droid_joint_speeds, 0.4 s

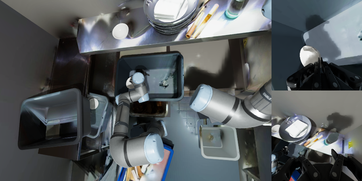R joints 44 -102 43 -52 -69 -41, 371 -362 721, 50 0 -87, -2 -100 -1, 87. L joints -93 -81 -137 -40 106 38, 391 223 111, 21 26 -94, -61 -72 -34, 6. Camera -3 -1 1206, 29 21 -93, -27 -92 -29

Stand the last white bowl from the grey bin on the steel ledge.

[0.00, 0.00, 0.00, 0.00, 0.00, 0.00, 0.00, 0.02, 0.12, 0.08, -0.18, -0.01, 0.05, 1.00]
